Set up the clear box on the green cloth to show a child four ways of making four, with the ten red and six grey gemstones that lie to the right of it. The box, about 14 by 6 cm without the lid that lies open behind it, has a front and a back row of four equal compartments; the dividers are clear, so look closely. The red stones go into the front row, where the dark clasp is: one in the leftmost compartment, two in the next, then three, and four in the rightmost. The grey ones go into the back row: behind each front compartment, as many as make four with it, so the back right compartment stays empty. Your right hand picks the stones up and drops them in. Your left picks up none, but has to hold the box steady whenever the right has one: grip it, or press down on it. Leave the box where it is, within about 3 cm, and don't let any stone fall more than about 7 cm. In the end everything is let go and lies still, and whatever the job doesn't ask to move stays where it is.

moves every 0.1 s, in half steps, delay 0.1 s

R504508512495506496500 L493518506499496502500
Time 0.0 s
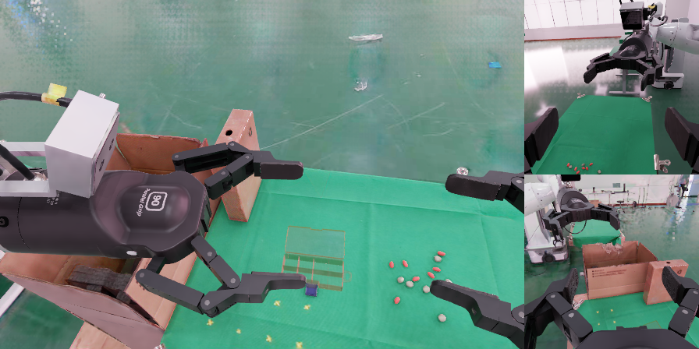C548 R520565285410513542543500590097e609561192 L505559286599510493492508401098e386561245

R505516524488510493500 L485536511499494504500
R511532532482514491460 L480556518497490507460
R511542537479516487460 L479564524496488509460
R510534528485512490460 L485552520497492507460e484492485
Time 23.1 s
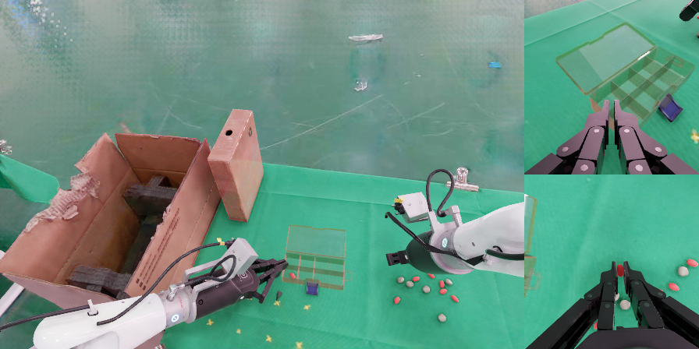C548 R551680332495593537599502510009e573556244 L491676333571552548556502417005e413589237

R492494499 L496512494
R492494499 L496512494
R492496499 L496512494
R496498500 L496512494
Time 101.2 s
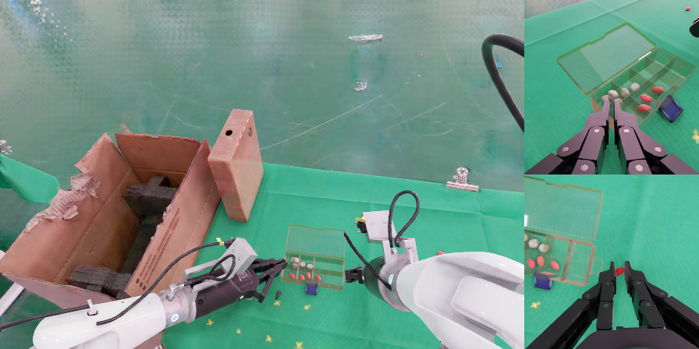C548 R526675324494588548600503506012e572567238 L491676333570552549556502417005e413589237

R432502503511478500490 L497512492
R435502500508480501490 L497512492
R438504499508480501490 L497512492
R440510499508480501490 L497512492
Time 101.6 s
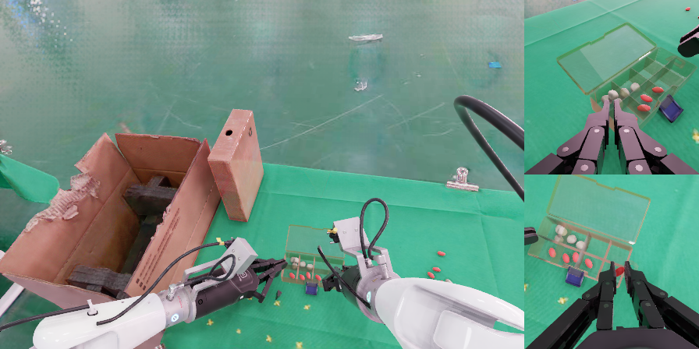C548 R516676324488585552598502519012e570569237 L491676333570552549556502417005e413589237

R451514499508484501490 L497512492
R469514502506490500490 L497512492
R489512500 L497512492
R494508500 L497512492
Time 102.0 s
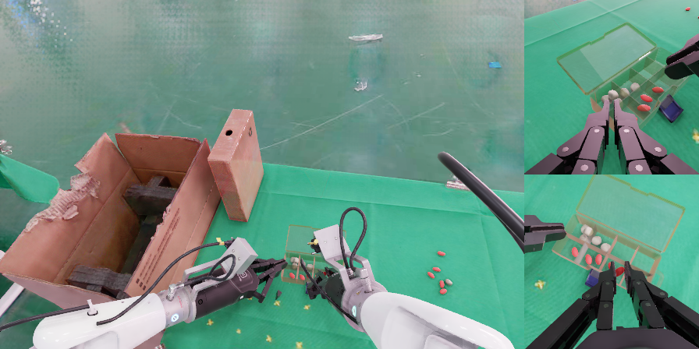C548 R508678324483583554596502527012e569572235 L491676333570552549556502417005e413589237

R497504501500498500514 L497512492
R498500499500498500514 L497512492
R498492499499500502511 L497512492
R500486500 L497512492
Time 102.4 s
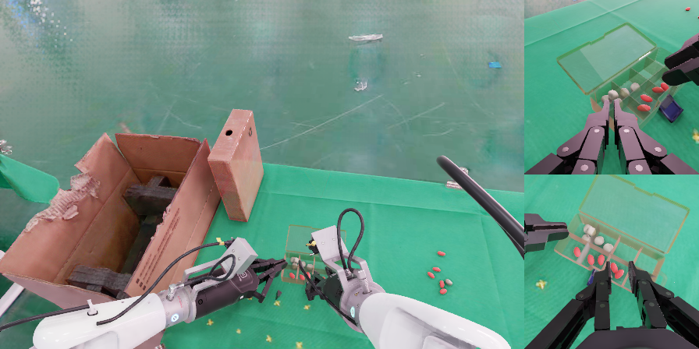C548 R507678324483583554596502528024e569572235 L491676333570552549556502417005e413589237

R533488494496506499500 L497512492
R561490488494512500500 L497512492
R558494491494512500500 L497512492
R556496490494512500500 L497512492
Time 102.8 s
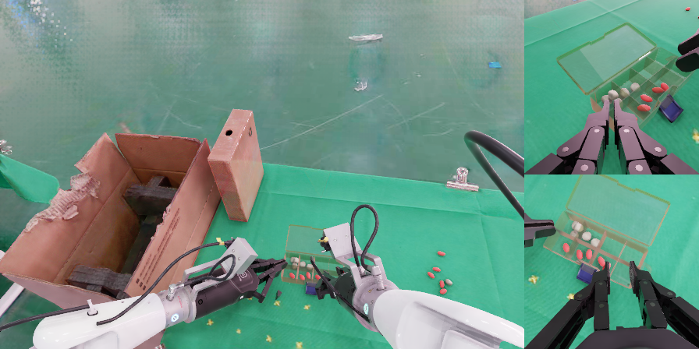C548 R517676322487585552598502522024e575569235 L491676333570552549556502417005e413589237

R559496487493512501500 L497512492
R575498485494514500500 L497512492
R575498485492514499500e530496484 L497512492
R571500485491514501500 L497512492
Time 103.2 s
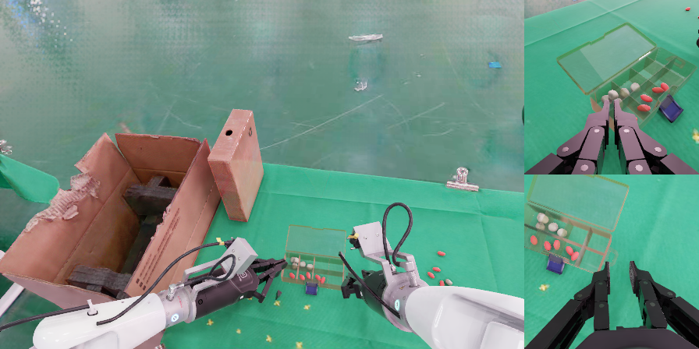C548 R531675319491587548599503513024e580567233 L491676333570552549556502417005e413589237

R571502485491516501500 L497512492
R575504485492516499500 L497512492
R574500489494516500500 L497512492
R574502487494514500500 L497512492
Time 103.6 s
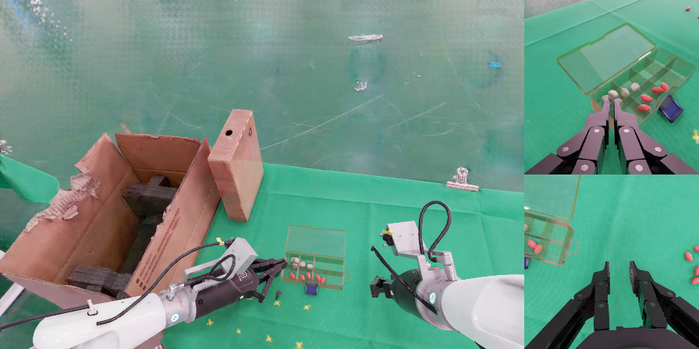C548 R544675317496590544600503503024e585565231 L491676333570552549556502417005e413589237

R574504487492514499500 L497512492
R572506486491516501500 L497512492
R563504489493514501500 L497512492
R542502493496508500500 L497512492
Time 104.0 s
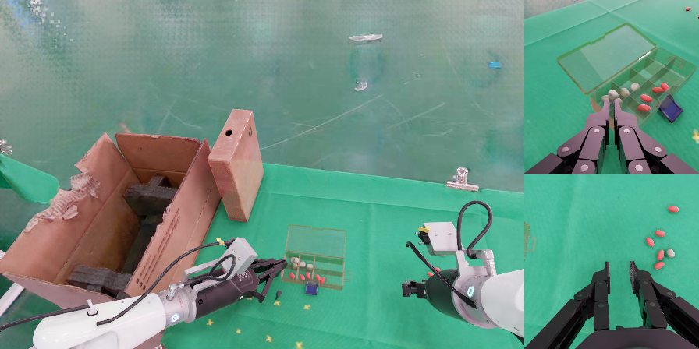C548 R558677313501592539600502493024e589562230 L491676333570552549556502417005e413589237

R531506498497508501500 L497512492
R531508498497508501500 L497512492
R532510496496506500500 L497512492
R523508496497506501500 L497512492
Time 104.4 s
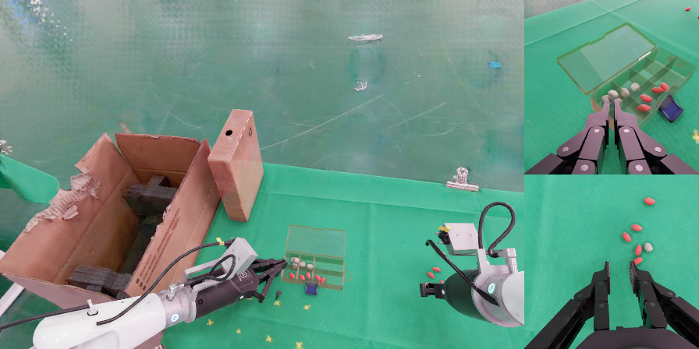C548 R566679312503593536599501489024e590561229 L491676333570552549556502417005e413589237

R517504500499506502500 L497512492
R515504500 L497512492
R515504500497504501500 L497512492
R513504499 L497512492
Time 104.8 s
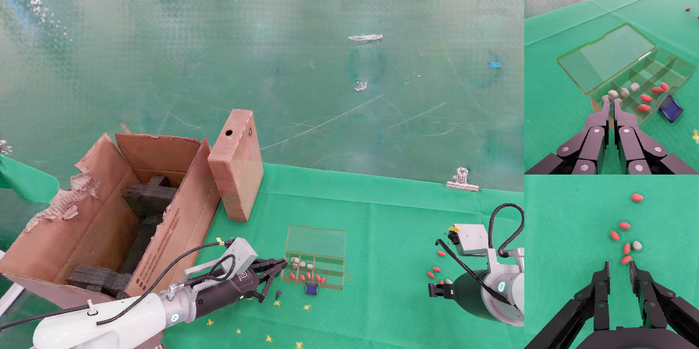C548 R569679312503594535599501486024e590561229 L491676333570552549556502417005e413589237

R511502500500504500500e497508497 L497512492
R511502500e497508497 L497512492
R507504499 L497512492
L497512492
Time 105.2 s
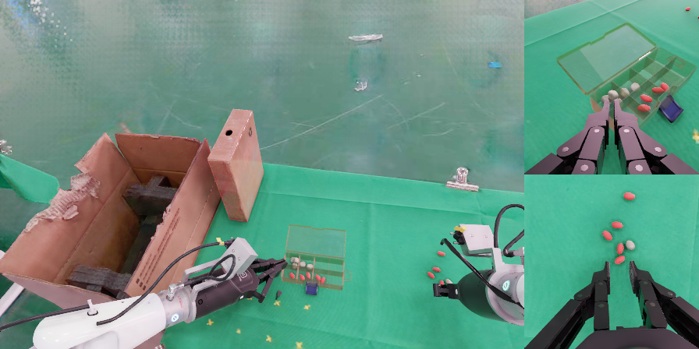C548 R570680312504594535599501485024e590562228 L491676333570552549556502417005e413589237

L497512492
L497512492
L497512492
L497512492
L497512492
L497512492
R502516505 L497512492
R502530512 L497512492
R498530510 L497512492
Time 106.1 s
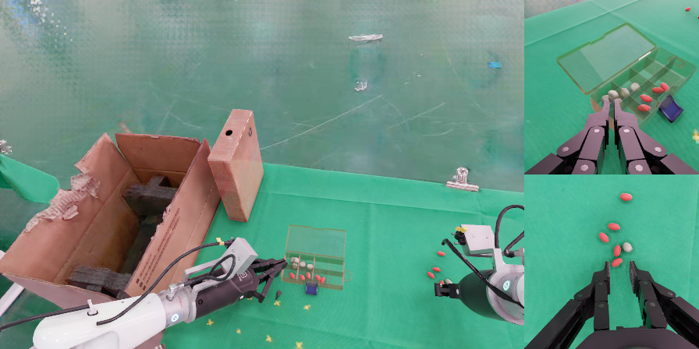C548 R571684313504593535599501485024e589563229 L491676333570552549556502417005e413589237

R494522509 L497512492
R496516505 L497512492
R495510502 L497512492
R496506500497500501476 L497512492
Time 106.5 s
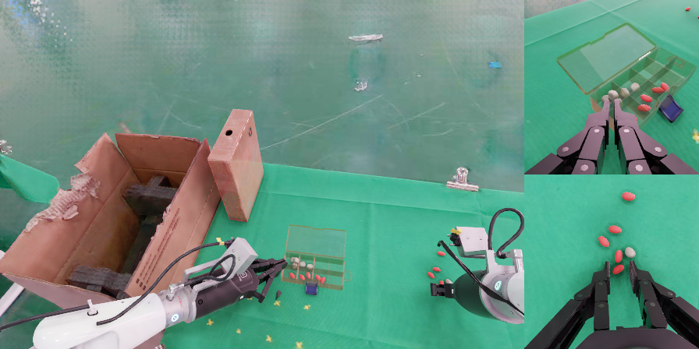C548 R572686315504594535599501484019e587564230 L491676333570552549556502417005e413589237

R498502499497500501476 L497512492
R494502498499500502487 L497512492
R494502498500500500488 L497512492
R495502496500500500488 L497512492
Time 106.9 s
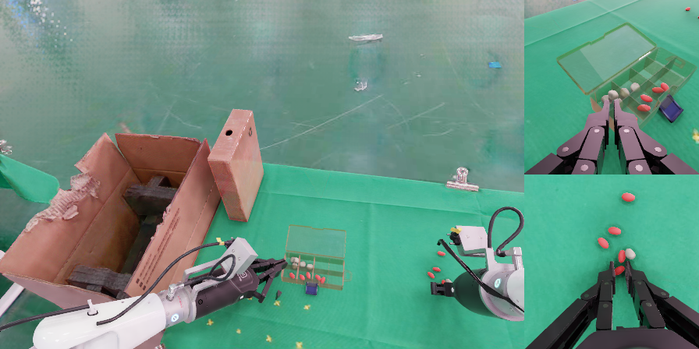C548 R571686315504594535599502484014e586564230 L491676333570552549556502417005e413589237

R483482495 L497512492
R474464494 L497512492
R475468498 L497512492
R481484494 L497512492
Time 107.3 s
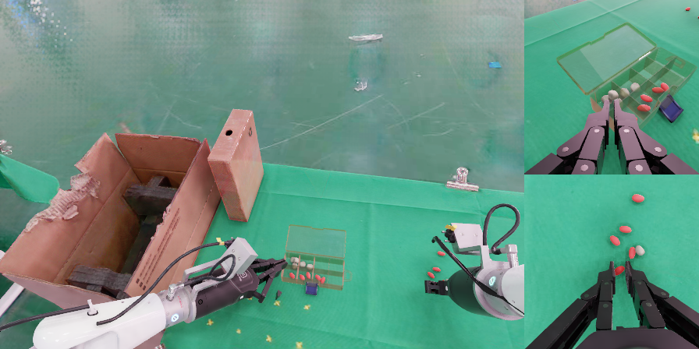C548 R567681314504594535599502484014e587563231 L491676333570552549556502417005e413589237

R481492493 L497512492
R482492497 L497512492
R486494498 L497512492
R488494497 L497512492
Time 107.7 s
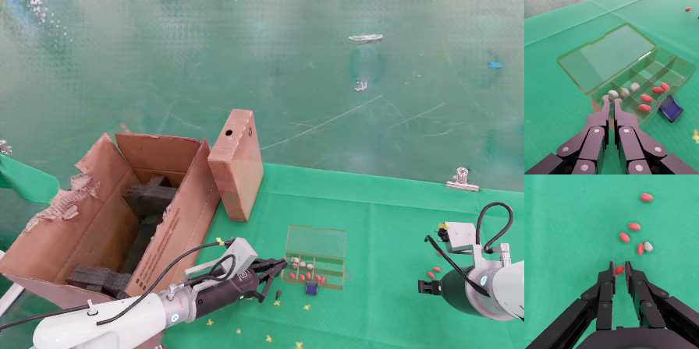C548 R563680314504594535599502484014e586563231 L491676333570552549556502417005e413589237

R486494497 L497512492
R486494497 L497512492
R490496498 L497512492
L497512492
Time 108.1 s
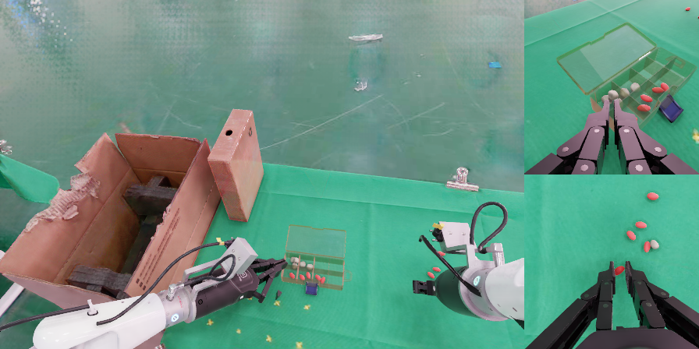C548 R561679313504594535599502484014e586563232 L491676333570552549556502417005e413589237

L497512492
L497512492
L497512492
L497512492
L497512492
L497512492
L497512492
R479494504502494501490 L497512492
R458486509506490500490 L497512492
R436486513508486501490 L497512492
